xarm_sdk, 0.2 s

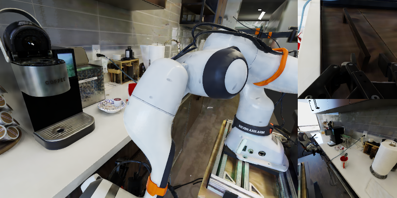R 380 325 84, 38 -90 -23, -11 20 -97, 43. Camera 72 659 590, 49 -77 -40, -83 -56 6
arm.set_servo_cartesian([379.8, 325.3, 84.0, -103.2, -1.1, -157.0])
arm.set_gripper_position(418)

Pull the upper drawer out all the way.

arm.set_servo_cartesian([383.3, 308.1, 77.5, -104.8, -0.2, -156.9])
arm.set_gripper_position(383)
